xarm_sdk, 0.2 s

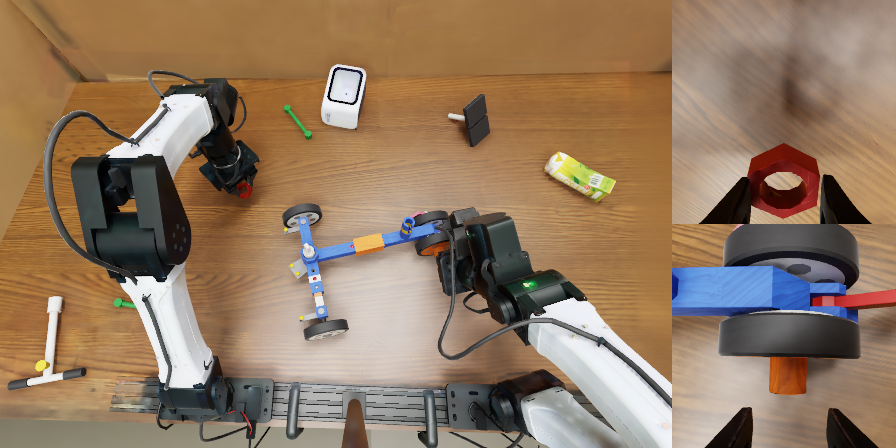R 248 -169 79, 47 17 -87, 26 -96 -5, 37. L 414 252 57, -6 0 -100, 70 -71 -5, 31. Camera 42 6 748, 38 5 -92, 2 -100 -5
right.set_servo_cartesian([248.2, -169.0, 79.5, -176.7, -29.6, 13.6])
right.set_gripper_position(313)
left.set_servo_cartesian([414.1, 252.2, 56.9, -177.2, 2.4, 44.9])
left.set_gripper_position(262)

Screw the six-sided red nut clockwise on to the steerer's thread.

right.set_servo_cartesian([248.1, -169.0, 79.4, -176.8, -29.5, 13.7])
right.set_gripper_position(321)
left.set_servo_cartesian([392.5, 221.7, 99.6, -180.3, 0.8, 46.7])
left.set_gripper_position(101)
